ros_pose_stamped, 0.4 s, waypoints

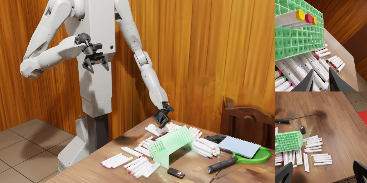R 439 -212 522, 78 1 -63, 0 -100 -2, 89. L 524 155 121, 63 -77 -7, -57 -52 64, 22. Base. Head 8 66. Camera 1685 -936 920, -74 58 -34, 62 79 0
right_pose: {position: {x: 0.4392, y: -0.2122, z: 0.5222}, orientation: {x: -0.902, y: 0.005, z: -0.431, w: 0.008}}
right_gripper: {position: 0.0893}
left_pose: {position: {x: 0.5237, y: 0.1548, z: 0.1211}, orientation: {x: 0.727, y: -0.068, z: 0.482, w: 0.485}}
left_gripper: {position: 0.0223}
base: {forward: 0.0000, left: 0.0000, turn_left: 0.000}
head: {pan: 0.143, tilt: 1.157}

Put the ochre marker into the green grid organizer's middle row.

right_pose: {position: {x: 0.4392, y: -0.2124, z: 0.5220}, orientation: {x: -0.902, y: 0.006, z: -0.431, w: 0.007}}
left_pose: {position: {x: 0.5025, y: 0.1425, z: 0.1041}, orientation: {x: 0.742, y: -0.267, z: 0.454, w: 0.415}}
left_gripper: {position: 0.0234}
head: {pan: 0.143, tilt: 1.159}
